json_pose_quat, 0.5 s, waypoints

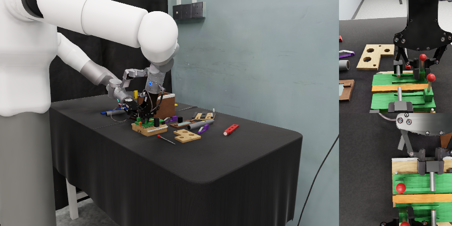R 371 -117 58, 0 41 -91, 100 -1 0, 11. L 410 -48 47, -1 -95 -31, -100 1 0, 16. Camera -209 -975 360, 61 75 -26, 77 -63 -1
{"right": {"position": [0.371, -0.117, 0.058], "rotation": [0.147, -0.697, -0.686, -0.147], "gripper": 0.011}, "left": {"position": [0.410, -0.048, 0.047], "rotation": [0.417, 0.570, -0.576, 0.412], "gripper": 0.016}}

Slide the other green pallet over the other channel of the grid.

{"right": {"position": [0.370, -0.117, 0.057], "rotation": [0.148, -0.696, -0.687, -0.146], "gripper": 0.026}, "left": {"rotation": [0.418, 0.570, -0.576, 0.411], "gripper": 0.000}}
